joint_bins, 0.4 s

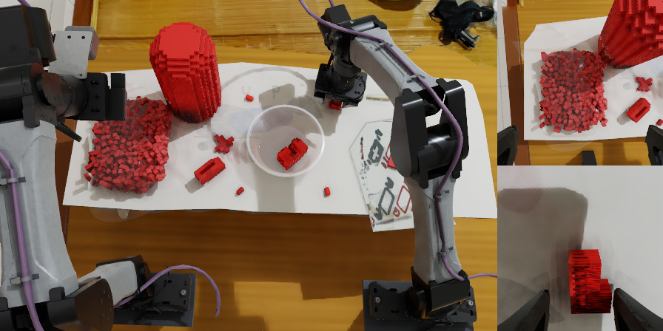R joints 20 138 113 -65 -1 32, 433 -118 21, -2 1 -100, -22 -98 0, 43. L joints 12 75 91 -78 7 11, 282 315 305, 47 -2 -88, -1 -100 2, 90. Camera -47 50 933, 33 2 -94, 4 -100 -1

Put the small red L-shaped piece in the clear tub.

128 128 128 128 128 128 124 128 128 128 128 128 128 255
